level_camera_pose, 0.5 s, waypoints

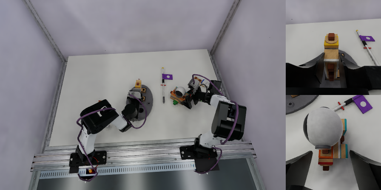R 258 910 517, -72 47 50, 57 0 82, 92. L -42 861 534, 10 -8 99, 99 -1 -10, 31. Camera 974, -1 86 51, 100 1 0
R564727379428547550557500582092 L490715384510492599599499490031

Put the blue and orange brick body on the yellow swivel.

R563731382430549552559498581092 L490718385512496599599502488000
